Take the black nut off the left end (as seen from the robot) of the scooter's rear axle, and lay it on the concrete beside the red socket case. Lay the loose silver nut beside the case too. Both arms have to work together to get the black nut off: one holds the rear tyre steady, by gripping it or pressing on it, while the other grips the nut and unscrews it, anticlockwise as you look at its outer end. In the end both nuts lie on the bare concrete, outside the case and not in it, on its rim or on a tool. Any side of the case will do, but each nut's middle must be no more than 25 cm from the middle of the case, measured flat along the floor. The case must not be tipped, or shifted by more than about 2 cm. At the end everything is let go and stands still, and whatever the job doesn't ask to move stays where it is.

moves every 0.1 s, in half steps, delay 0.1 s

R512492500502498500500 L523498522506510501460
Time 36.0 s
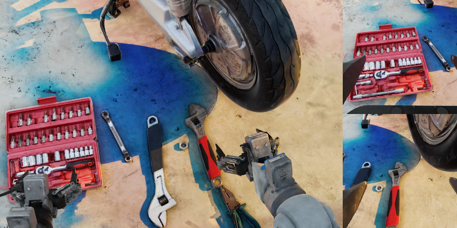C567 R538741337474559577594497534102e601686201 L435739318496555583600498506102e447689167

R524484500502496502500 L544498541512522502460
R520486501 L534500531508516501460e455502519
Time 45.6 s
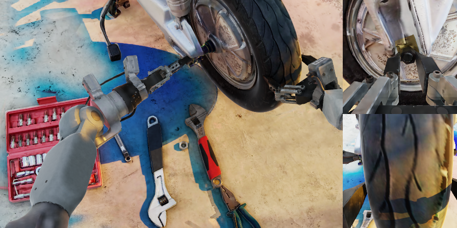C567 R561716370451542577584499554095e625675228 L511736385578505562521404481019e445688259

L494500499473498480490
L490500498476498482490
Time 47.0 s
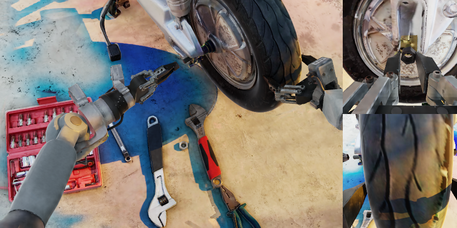C567 R561716370451542577584499554095e625675228 L504736381578505563505400503019e434687256

hold
hold
R500500500500500500514 L476502482494500515490
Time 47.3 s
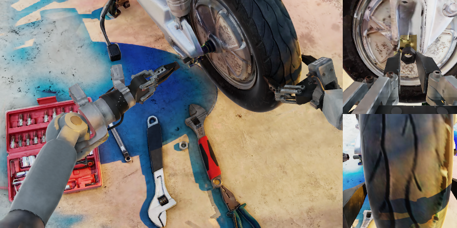C567 R561716370451542577584499554095e625675228 L504736381578505563505400503019e433687256

R500500500500500500507 L453506464486502528490
R500500500500498500506 L445500451485504532490
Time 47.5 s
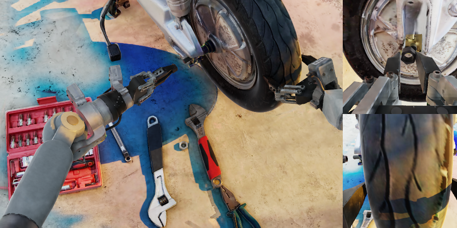C567 R561716370452542577584499554097e625675228 L500738379577515563513401508019e429687252

R496500497 L460500447487504530490e416478455
R494498497 L481496465493504517490e438474480
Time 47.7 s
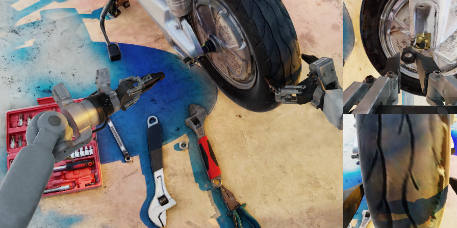C567 R561716371452542577584498554101e625675228 L493739374574527561524404513019e421686247

R502492488 L484514459491506521490
R510486477 L477526452486504528490
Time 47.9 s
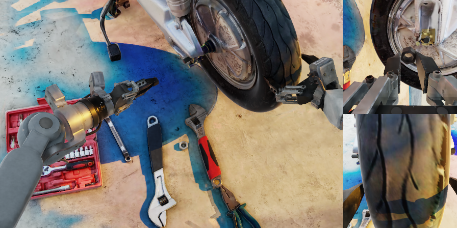C567 R561716371452542577584498554101e625675228 L491739371573532560529405515019e415684244

R505488481 L477516464491502521490
R507484471 L486516461491504521490e458472494
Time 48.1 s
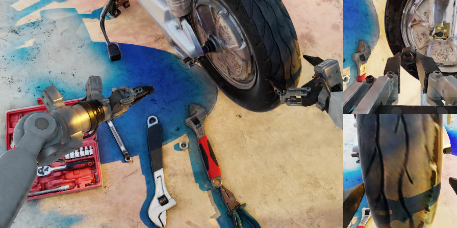C567 R564715369452542577585498553101e626673226 L488742367570544557540411520019e411682242

R515476458 L477530452488504528490e454466495
R509480467 L479522462491504521490
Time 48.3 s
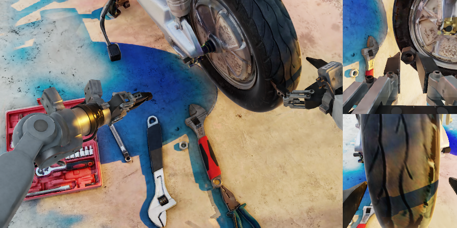C567 R565714366452542577585498553101e627671224 L486745363566552554547415524019e408680241

R509480467 L490520462491504519490
R515474456 L479536452486504528490
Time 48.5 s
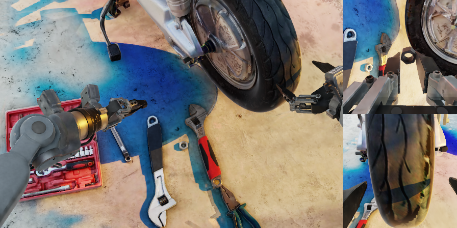C567 R567712363452542577584498553101e629669220 L483747359563558552554420526019e404678240

R511482465 L485524463491502521490e477478505
R509482467 L489520466491502521490e478476509
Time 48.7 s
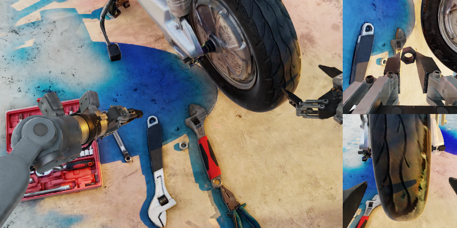C567 R570710359452542577585498553101e630667216 L481751355557566548561426529019e403676240

R514478462 L477534452485504530490
R508482471 L487522464491504521490
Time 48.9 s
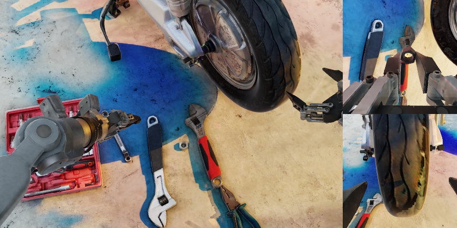C567 R572708356452542577584498554101e630665213 L479754351551573545567433532019e401674241

R503486478 L487522464491504519490
R501486478 L475536454486504528490
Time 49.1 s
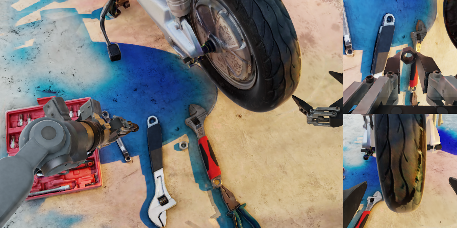C567 R573707354452542577584498554101e631663211 L478755348548577543571438533019e400674241

R500490484 L485526465491502521490
R493496491 L491524468491502521490
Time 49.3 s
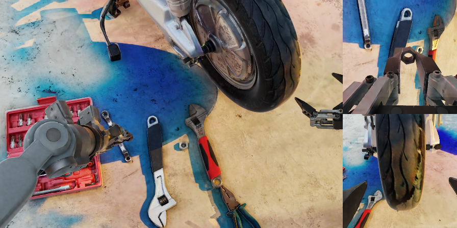C567 R575706353452542577584498554101e631662209 L475759343539584538578448536019e400673242

R491498495 L478538456486504528490e505494521
R491498495 L489528466491504521490e503492519
